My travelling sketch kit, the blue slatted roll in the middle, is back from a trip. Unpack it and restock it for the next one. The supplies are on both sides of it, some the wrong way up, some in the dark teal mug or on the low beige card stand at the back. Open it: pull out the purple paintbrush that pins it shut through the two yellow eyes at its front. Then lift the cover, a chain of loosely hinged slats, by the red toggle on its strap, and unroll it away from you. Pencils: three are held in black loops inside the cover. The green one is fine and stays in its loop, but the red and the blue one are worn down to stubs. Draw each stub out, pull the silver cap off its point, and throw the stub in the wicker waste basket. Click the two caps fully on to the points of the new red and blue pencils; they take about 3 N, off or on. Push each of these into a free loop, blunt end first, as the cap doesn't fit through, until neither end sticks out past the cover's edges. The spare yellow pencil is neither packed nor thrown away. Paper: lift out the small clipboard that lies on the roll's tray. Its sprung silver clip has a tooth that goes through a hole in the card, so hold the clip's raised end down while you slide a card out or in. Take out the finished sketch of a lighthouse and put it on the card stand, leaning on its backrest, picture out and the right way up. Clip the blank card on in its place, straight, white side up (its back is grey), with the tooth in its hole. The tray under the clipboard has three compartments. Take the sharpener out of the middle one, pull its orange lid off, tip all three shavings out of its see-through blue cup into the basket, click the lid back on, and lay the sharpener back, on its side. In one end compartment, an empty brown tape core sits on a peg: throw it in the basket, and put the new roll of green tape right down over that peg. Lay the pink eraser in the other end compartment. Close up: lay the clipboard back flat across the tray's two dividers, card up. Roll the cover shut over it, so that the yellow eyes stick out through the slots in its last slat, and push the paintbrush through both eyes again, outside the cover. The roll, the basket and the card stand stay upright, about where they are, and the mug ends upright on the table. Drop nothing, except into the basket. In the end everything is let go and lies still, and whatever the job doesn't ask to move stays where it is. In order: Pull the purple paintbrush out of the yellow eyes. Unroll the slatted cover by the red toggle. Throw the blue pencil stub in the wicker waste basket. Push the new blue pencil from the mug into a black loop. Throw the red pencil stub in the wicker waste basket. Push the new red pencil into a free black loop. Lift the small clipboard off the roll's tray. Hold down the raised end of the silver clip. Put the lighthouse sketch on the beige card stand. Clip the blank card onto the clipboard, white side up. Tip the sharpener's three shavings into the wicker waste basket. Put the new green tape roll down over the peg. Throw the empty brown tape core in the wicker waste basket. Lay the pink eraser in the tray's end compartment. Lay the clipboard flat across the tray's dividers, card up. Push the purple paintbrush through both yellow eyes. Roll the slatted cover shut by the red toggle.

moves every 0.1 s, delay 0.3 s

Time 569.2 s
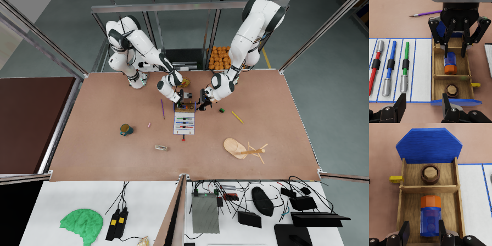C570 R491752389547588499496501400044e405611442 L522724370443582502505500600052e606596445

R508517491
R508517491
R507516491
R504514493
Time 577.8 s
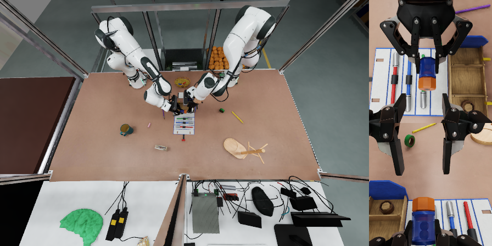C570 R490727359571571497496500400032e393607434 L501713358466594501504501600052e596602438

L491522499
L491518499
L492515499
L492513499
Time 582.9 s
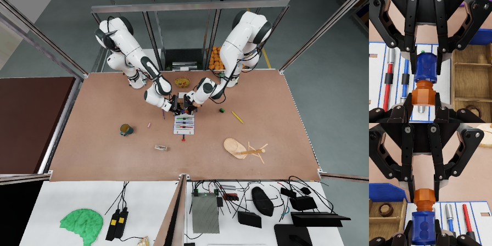C570 R491726358571570497496500400032e393607435 L503724357466594501501500600032e593604434

R497489540500500505490 L506498506500504500490
R495483545500500505490 L506497505
R493481551500500506490 L504497504
R492482542500499505490 L502498503
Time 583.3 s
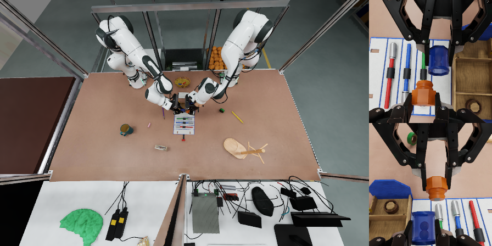C570 R491728365569573497495500400032e393606437 L505724358466594501502500600032e594604435

R491482543500499505490 L500499502
R490483544499499506490
R490484548499499507490
R491486540499499505490
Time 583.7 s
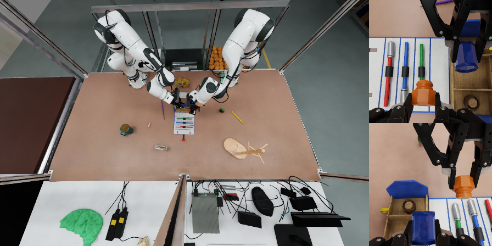C570 R492725377566575497495501400032e390602444 L506723359466594502504500600032e595603435

R491485543499499505490 L499501499
R490485544499499505490 L499501498
R489485548499499506490 L499501498
R491486539499499505490 L499501499
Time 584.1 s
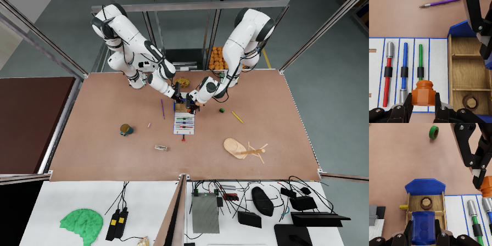C570 R491723387562578498495501400032e387599449 L506723359466594502504500600032e596603436

R490486541499499505490
R489487542499500505490
R488488547499500505490
R490489539499500504490
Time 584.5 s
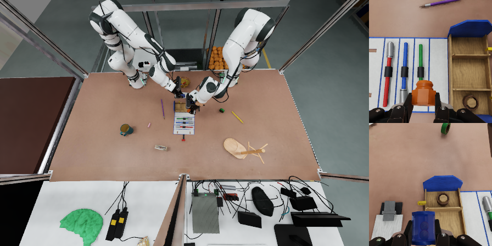C570 R491721399558582498495501400032e383597454 L506723359466594502504500600032e596603436

R489489541498499503490
R488490542
R487491546
R488491537498499501490
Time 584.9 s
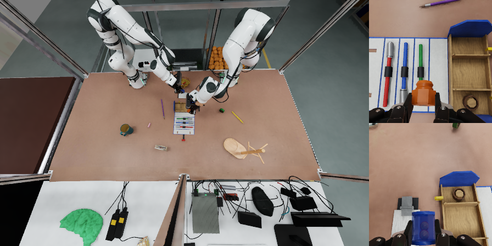C570 R489720412553585499494502400032e379595460 L506723359466594502504500600032e596603436

R488491539
R488492540498499502490
R487493545 L499501499
R488493537
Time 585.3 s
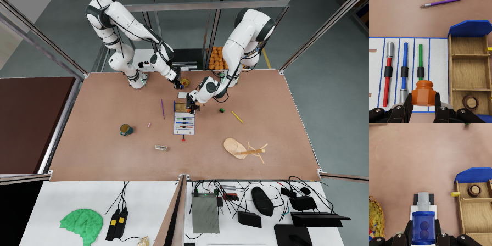C570 R488720424552585499495502400032e376594464 L506723359466594502504500600032e596603436

R487493538498499501490
R487493539
R486494544498500501490 L499500498
R488494535 L499500498
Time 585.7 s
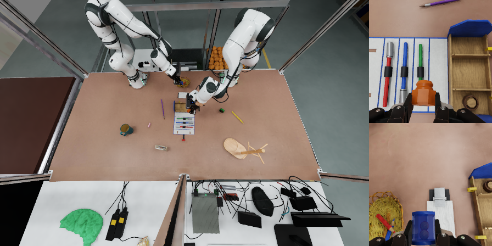C570 R486720436550586499495502400032e373593468 L506724359466594502504499600032e596603436

R487494537497499501490 L499499498
R487494538497499501490 L499499498
R487494542
R488494530
